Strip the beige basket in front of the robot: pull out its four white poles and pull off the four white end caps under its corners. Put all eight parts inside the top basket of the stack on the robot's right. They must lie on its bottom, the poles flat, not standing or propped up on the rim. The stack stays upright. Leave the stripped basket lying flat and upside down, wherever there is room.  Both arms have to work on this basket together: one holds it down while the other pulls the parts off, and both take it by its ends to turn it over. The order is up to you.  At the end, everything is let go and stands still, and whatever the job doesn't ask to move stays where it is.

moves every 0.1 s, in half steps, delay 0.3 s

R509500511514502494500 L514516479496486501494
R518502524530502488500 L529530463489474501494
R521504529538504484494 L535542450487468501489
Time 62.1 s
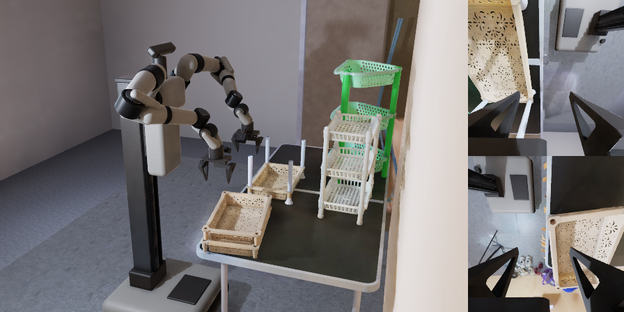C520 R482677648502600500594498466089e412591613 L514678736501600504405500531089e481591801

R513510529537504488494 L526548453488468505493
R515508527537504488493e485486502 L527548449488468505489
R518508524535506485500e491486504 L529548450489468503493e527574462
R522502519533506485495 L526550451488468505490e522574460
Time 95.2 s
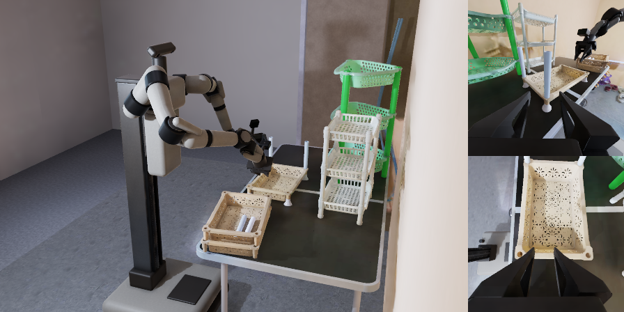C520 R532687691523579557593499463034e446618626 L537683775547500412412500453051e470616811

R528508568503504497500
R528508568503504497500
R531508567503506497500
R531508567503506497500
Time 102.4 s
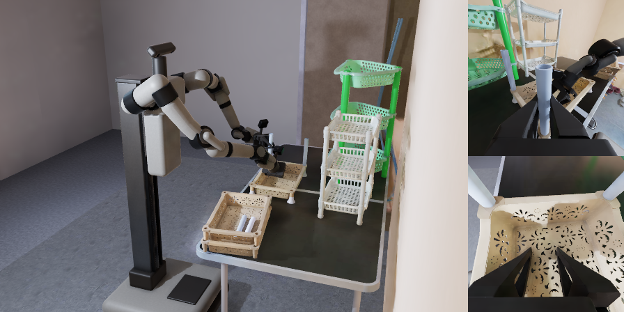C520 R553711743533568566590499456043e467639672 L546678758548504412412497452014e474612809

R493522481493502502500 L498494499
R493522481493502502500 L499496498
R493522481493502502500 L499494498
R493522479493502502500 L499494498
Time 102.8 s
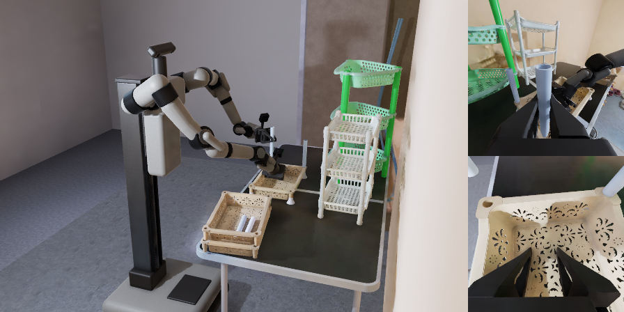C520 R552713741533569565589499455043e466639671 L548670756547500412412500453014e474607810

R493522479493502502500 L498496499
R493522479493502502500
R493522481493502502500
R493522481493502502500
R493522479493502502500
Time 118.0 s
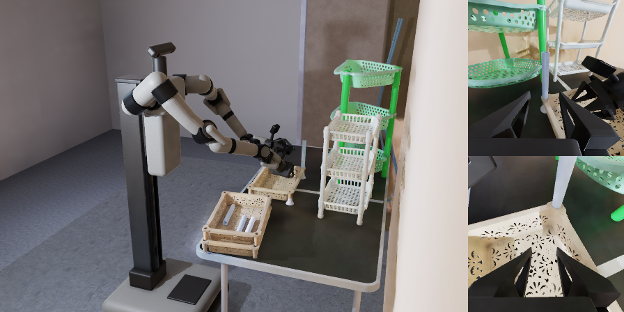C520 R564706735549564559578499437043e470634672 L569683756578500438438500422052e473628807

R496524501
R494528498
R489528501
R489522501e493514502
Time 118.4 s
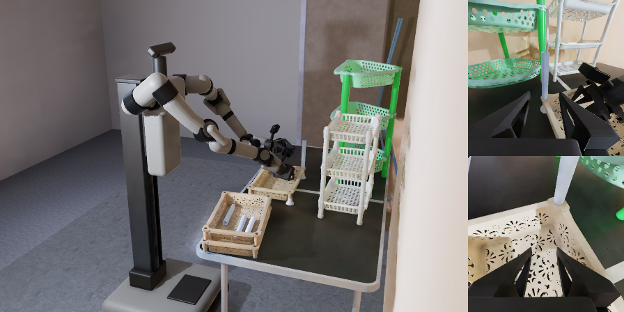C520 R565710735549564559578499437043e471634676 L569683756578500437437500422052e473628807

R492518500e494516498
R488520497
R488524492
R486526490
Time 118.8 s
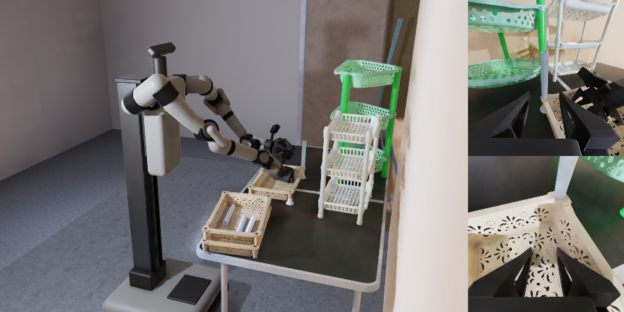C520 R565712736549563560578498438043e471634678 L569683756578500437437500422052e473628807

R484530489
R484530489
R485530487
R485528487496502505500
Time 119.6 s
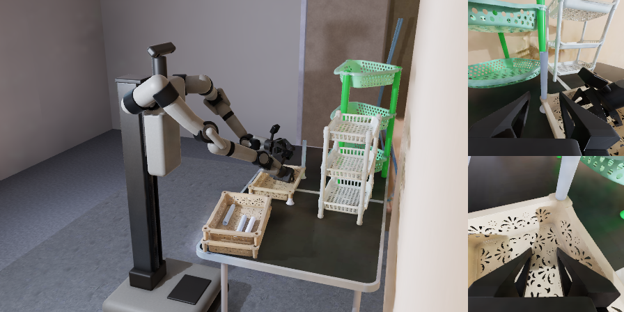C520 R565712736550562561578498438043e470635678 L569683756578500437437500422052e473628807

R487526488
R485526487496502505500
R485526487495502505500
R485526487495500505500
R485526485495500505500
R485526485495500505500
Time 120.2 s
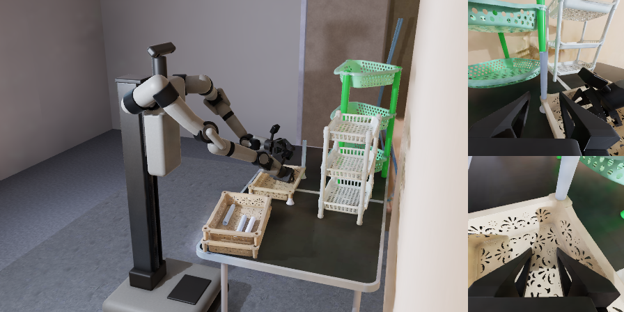C520 R565712737550561561578498438043e470636679 L569683756578500437437500422052e473628807

R487526486496500505500
R487526486496500505500
R485526485496500505500
R485526485495502505500
R487526486495502505500
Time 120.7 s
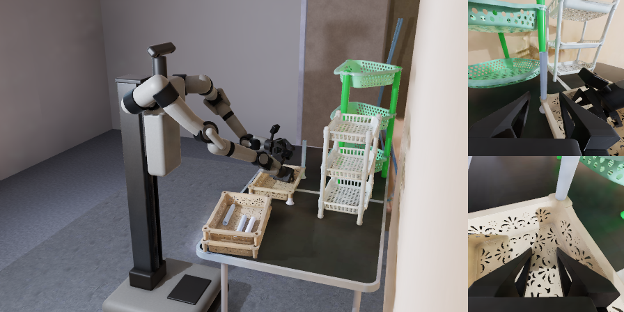C520 R565712737550561561578498438043e470636679 L569683756578500437437500422052e473628807

R487526486495500505500
R485526485495500505500
R485526485496502505500
R486526484496502505500
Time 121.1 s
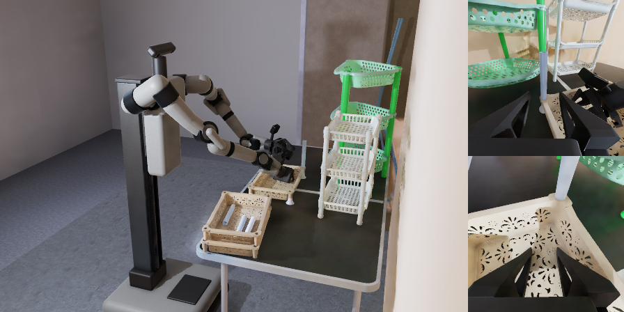C520 R565712737550561561578498438043e470636679 L569683756578500437437500422052e473628807

R488526484495500505500
R488526484495500505500
R486526484496500505500 L525500484
R486526484496502505500 L548500470
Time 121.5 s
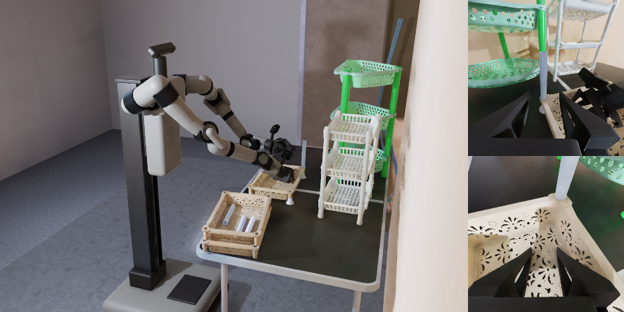C520 R565712737550561561578498438043e470636679 L569683756578500437437500422052e473628807

R488526484496502505500 L560492457
R488526484495502505500 L561486455
R488526484495500505500 L550494464
R488526484496502505500 L540496468
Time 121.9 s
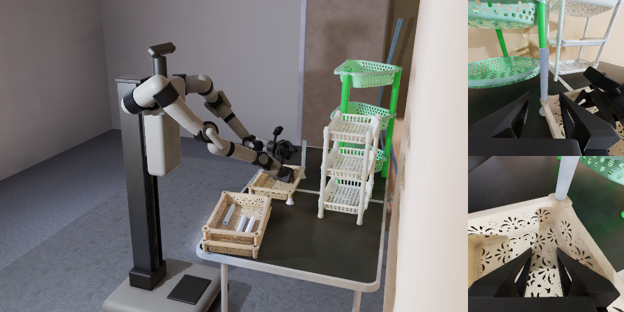C520 R565712737550561562578499438043e470636679 L574684753578501437437500422052e474631804

R486526484496502505500 L533496472
R486526484496502505500 L532494474
R486526484495500505500 L521494483498500499460
R488526484495500505500 L508496492498500499460
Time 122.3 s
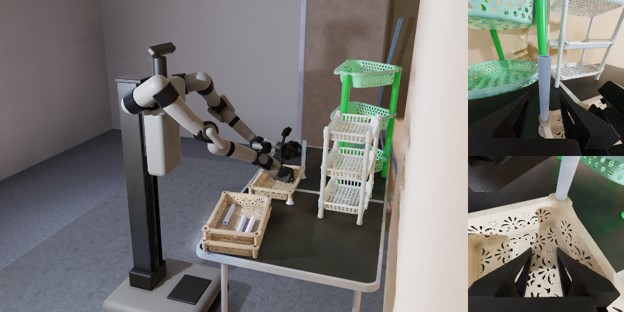C520 R565712737550561561578498438043e470635679 L583684746578501437437500422052e478636798

R488526484495500505500 L502498501500498500461
R488526484495500505500 L501498502500498500482
R486526484495502505500 L502498501500500500486
R486526484495502505500 L502498499500500500486
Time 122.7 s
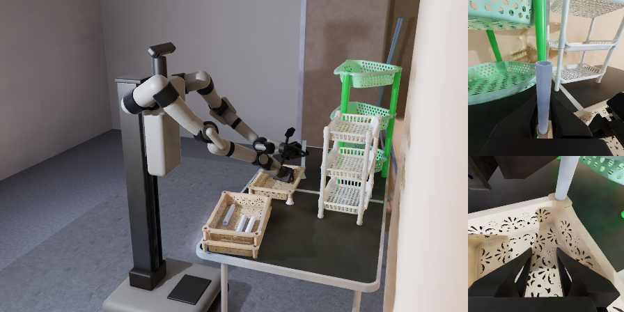C520 R565712737550561561578499438043e470636679 L586683744578500437437500422017e480638795

R486526484495500505500 L501500498500500500486
R488526484495500505500 L500494500
R488526484496500505500 L500488500
R486526484496500507500 L501482498
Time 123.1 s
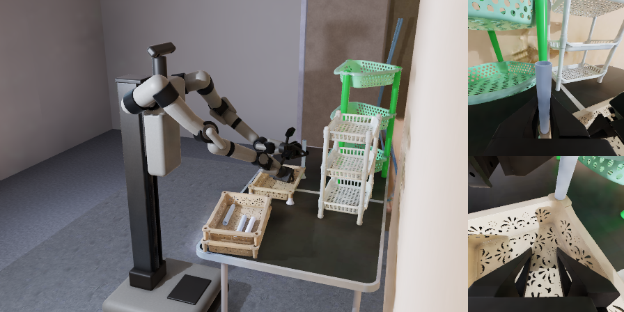C520 R565712737551561561578498437042e470635679 L586683744578500437437500422015e480638795

R486526484495502505500 L501480496
R488526482495502505500 L502474494
R489526480495502505500 L504470493
R489526480495502505500 L504466493
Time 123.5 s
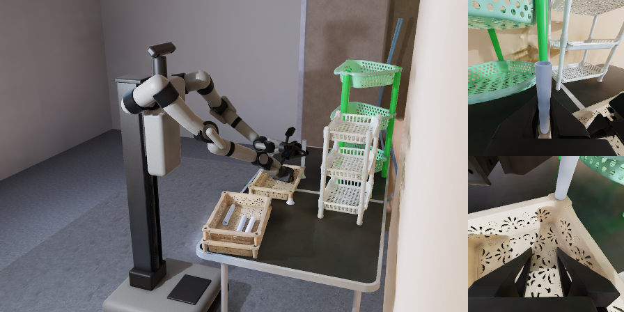C520 R564712737550561562579499438042e470635679 L586683745578502438438500422015e480637796

R491526479495502505500 L503464490497502495490
R491526479495502505500 L504456487497502495490
R490528478495504505500 L504450485495504495490
R488528478495504505500 L505440483494504492490
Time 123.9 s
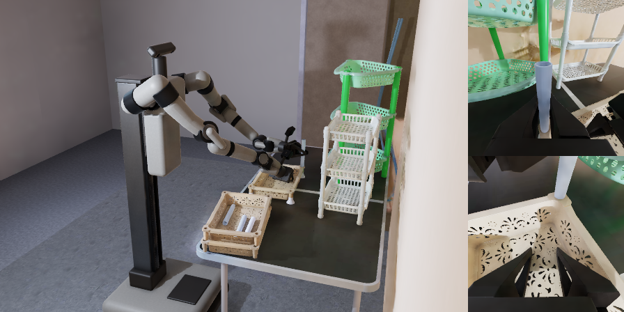C520 R564712738549561562579499439042e470635679 L585683746579504439438500421015e479635797

R488530476495504505500 L507430481494504490490
R489530474495504505500 L510420480494504490490
R487534471494504507500 L511412476493506488490
R487536471492504506500 L513418475491506487490
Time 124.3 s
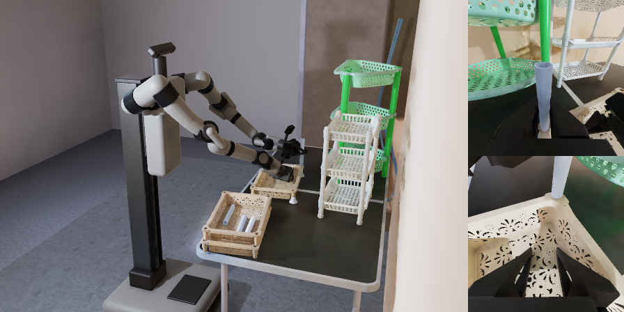C520 R564711739549560563579499439042e471635679 L584682747579507439439499421015e479632800

R491526481495502505500 L510450486494502490490
R491524481495502505500 L501498504
R488526482495502505500 L497508503
R488524482495502505500 L499504504
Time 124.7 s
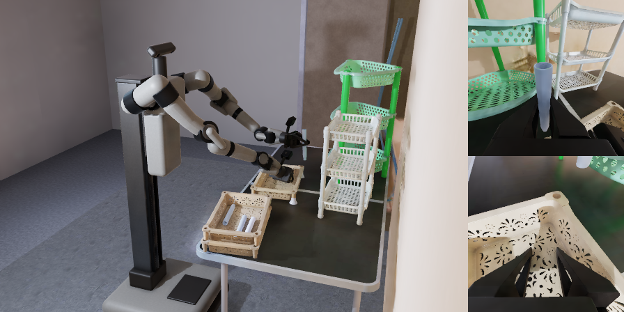C520 R564712738549561562579499438042e471635679 L586669743578500437437500422015e480628801

R488524482495502505500 L499502504
R488524482495502505500 L499504502
R488526482496502505500 L499504502
R488524482496502505500
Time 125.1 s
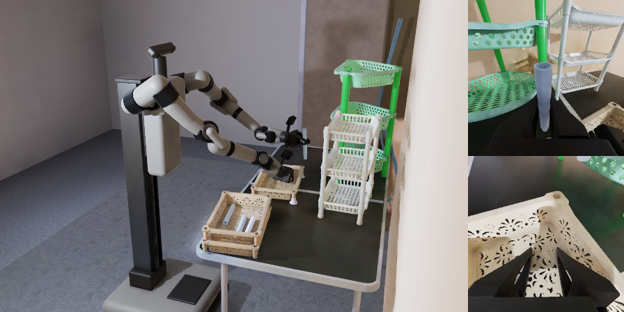C520 R564712738550561562579499438042e471635679 L587668744578499438438500422015e480628801

R488524482495502505500
R489526480495502505500
R488524482495500505500
R488524482495500505500
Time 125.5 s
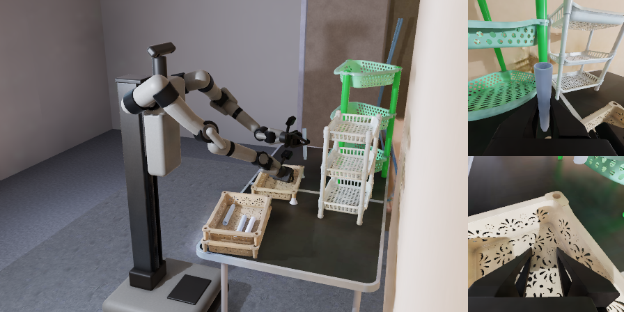C520 R564712737550561562578499438042e471635679 L586669744578499438438500422015e480628801

R493502488495502505500
R496478493495502505500
R502454494
R513432499
R517412505
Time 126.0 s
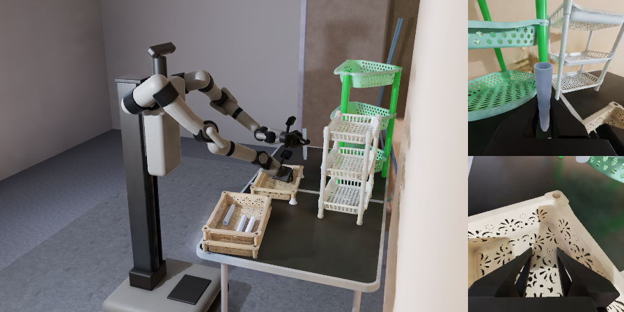C520 R563712737549563561578500438042e470635677 L586669744578499438438500422015e480628801

R513402512502496494500
R503410503502496494500
R495422488
R482436476 L484502475508506502490
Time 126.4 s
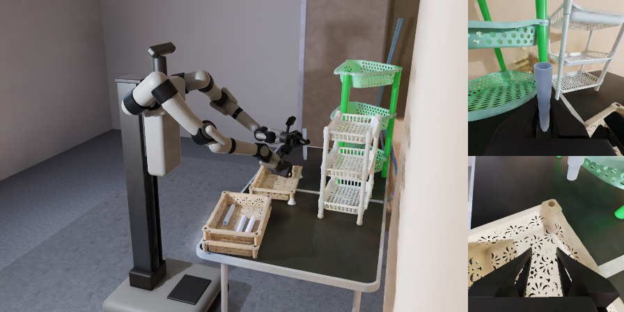C520 R562704736547565559578501437042e469634670 L586669744578499438438500422015e480628801

R475440472 L468504451515512506490
R467444464 L458506436519514507490
R463448461 L465494440519512505490
R460456459499498498500 L464498442519512505490
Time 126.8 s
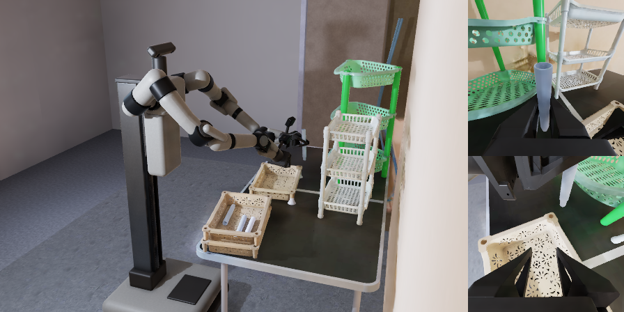C520 R559692733547565560578501438042e467631659 L584671741577502436436501423015e480627802

R458460459 L461502439519514505490
R456466458e462492442 L461502439519512505490
R456470456e458494444 L461500439519512505490
R454478456 L461498439519512505490
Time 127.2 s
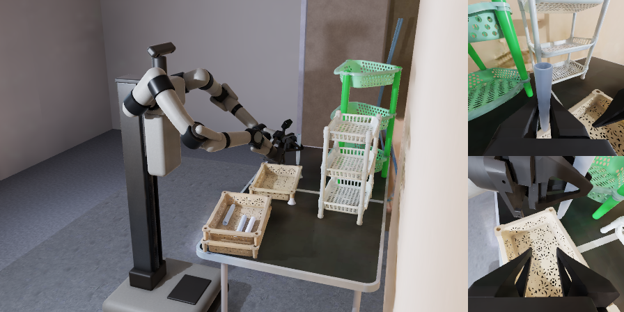C520 R550685724547565560578501438042e461629646 L576672729570514430429508430015e481622803

R453482453501498498500 L462498442519512505490
R452484457 L461500439519514505490
R451484459 L462500437517514505490
R453480462 L461498433517512507490
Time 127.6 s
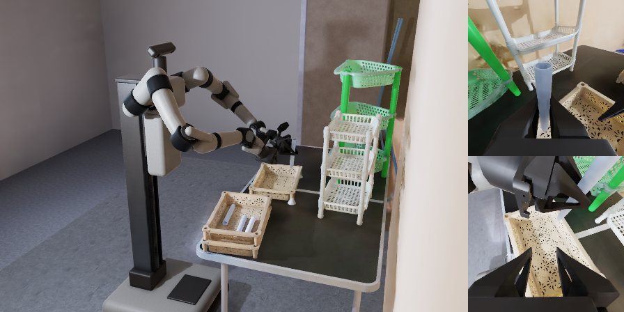C520 R541682713547566559578500438042e453627635 L568674717563527428423513437015e482619802

R451478461 L461498433517512507490
R451478461 L461496433517514505490
R451478459 L460498435517514505490
R451480459503496497500 L458500434517514505490
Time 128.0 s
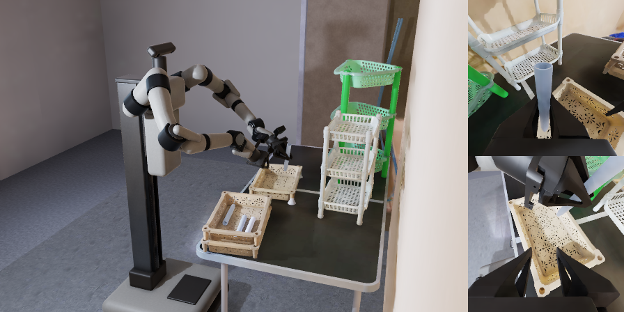C520 R530682703546567558578500438042e443623625 L560676706555540427417516446015e484618800

R451480461 L457498432517514505490
R453480462501494498500 L458498434517514505490
R453478462 L459496432517514505490e521518464
R453478460 L459496432517514505490e520522460
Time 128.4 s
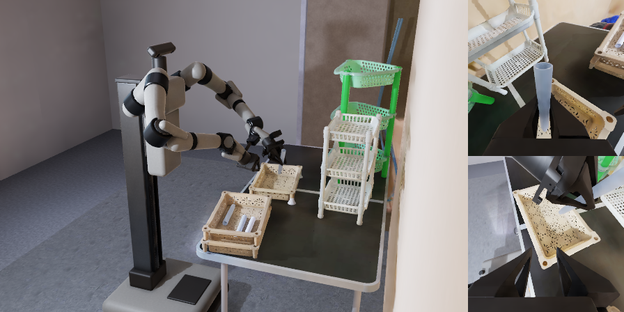C520 R520681693546566559578500438042e432616618 L552677694547552428412519456015e488618795

R453480462 L455496431515514506490
R453482462 L456498434517514505490
R453480462 L458500434517514505490
R453480460 L460502437519514505490
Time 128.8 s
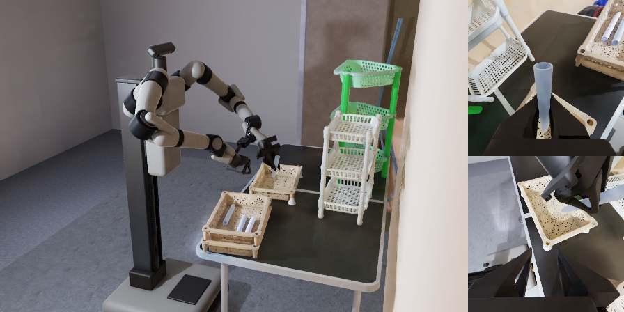C520 R510681683545567559579501439042e421608614 L544679682538562432408520467015e492621787

R453480460 L461504439519514505490
R455480462501496496500 L458502436519514507490e518514430
R455480462501494496500 L458502436517514507490e514516427
R455480462501494496500 L456502436517514507490
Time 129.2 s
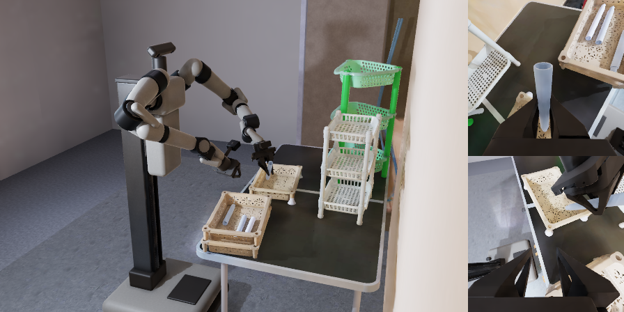C520 R499680672545567559579501439042e411599613 L535679669529572437404520478015e496623776

R455482462 L462502437519514505490
R455482462 L458502436519514505490
R455482462 L456500436517514505490
R453484460 L455500437517514505490
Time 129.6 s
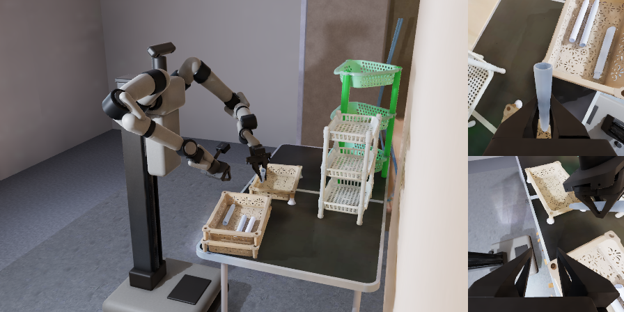C520 R489679662545567559580500440042e402590614 L527681657520581444402517489015e499625762

R454488456 L457502438519514505490
R454488456 L457500438519514505490
R453488460 L455500437519514505490
R453490462500496500500 L455500437519514505490
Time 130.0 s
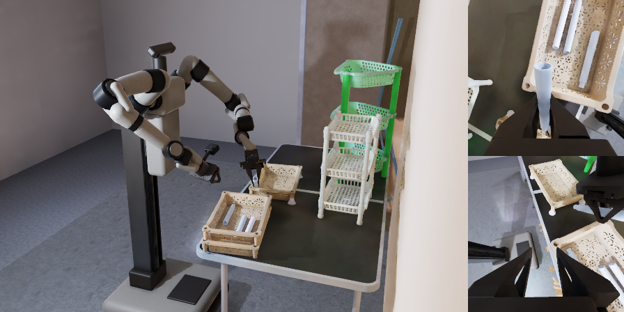C520 R479677653545567560580500440042e395583617 L519683645512588454401513500015e500623745

R453490460 L457500438519514505490
R455490460 L457498438519514505490
R453492460 L455498437519514505490
R453492462 L458504442515512504490
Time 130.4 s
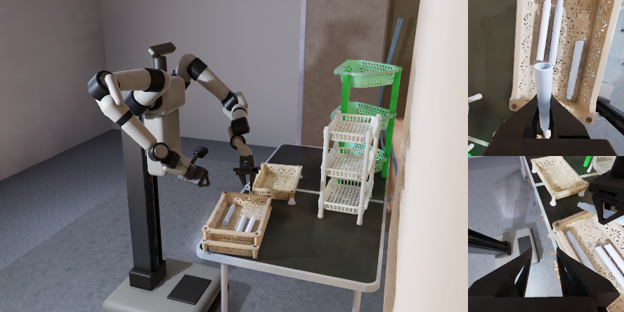C520 R469676642544567559580500440042e390577620 L511684634504594465401508510015e497617727

R455490462 L461510445512512503490
R476492481 L472528465507508504490
R498494501 L483542481504504501490
R512492516505496495500 L489546495
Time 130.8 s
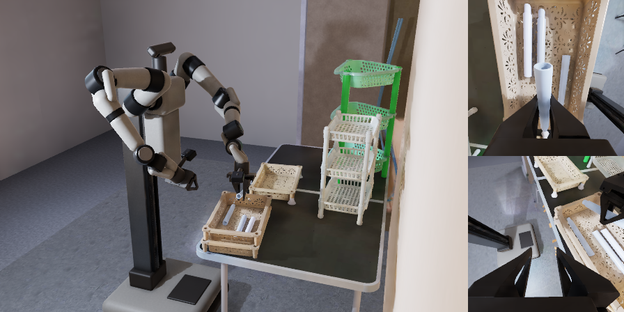C520 R459675632544568559581499441042e388573622 L504686623498597477402502518015e488609709

R514490518505496495500 L495544505
R514490518504496495500 L498532501
R509494511 L494526498
R506496508 L494514498499502502514e500518500
